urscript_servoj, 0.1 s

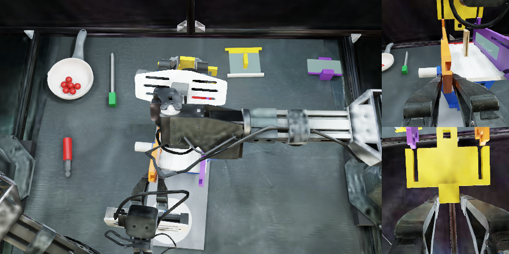R joints -1 24 -25 -51 93 -86, 174 -1 276, 78 -6 -62, 8 100 1, 28. L joints -30 34 1 67 106 -130, -16 60 171, 99 -7 -15, -7 -100 0, 10. Camera -173 -23 868, 35 2 -94, 2 -100 -1
servoj([-0.0152, 0.4251, -0.4309, -0.8910, 1.6223, -1.5028]) # right
rq_move(136) # right
servoj([-0.5283, 0.5878, 0.0224, 1.1657, 1.8460, -2.2704]) # left
rq_move(213) # left

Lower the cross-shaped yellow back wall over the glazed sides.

servoj([-0.0116, 0.4320, -0.4137, -0.8751, 1.6075, -1.4844]) # right
rq_move(253) # right
rq_move(255) # left
